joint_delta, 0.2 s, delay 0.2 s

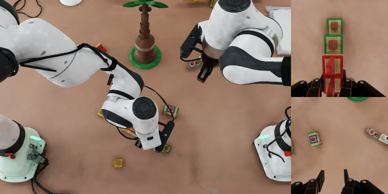R joints 47 -28 13 -151 8 122 -5, 188 -203 263, 0 0 -100, 86 -51 0, 42. L joints -56 26 -29 -131 31 150 8, 21 10 40, 1 0 -100, -88 47 -1, 32. Camera -236 -6 1048, 40 2 -92, 0 -100 -2

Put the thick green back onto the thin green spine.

R496470494557497413499501 L500500500500502500500515
